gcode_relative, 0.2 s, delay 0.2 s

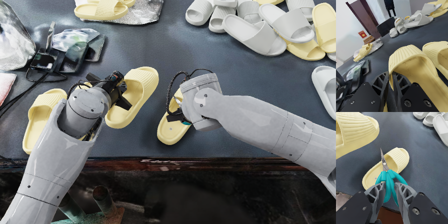R 508 -232 120, 50 -13 -85, -3 -99 13, 22. L 680 -64 138, 74 -47 -48, -67 -60 -43, 4. Camera 87 -29 756, 57 -18 -80, -30 -95 0

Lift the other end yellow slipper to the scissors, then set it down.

T1 G91 G1 X2.8 Y4.1 Z1.0 A-0.3 B-0.1 C0.4 S0.0
T2 G91 G1 X-2.7 Y-2.6 Z4.4 A-0.2 B0.2 C0.0 S0.0
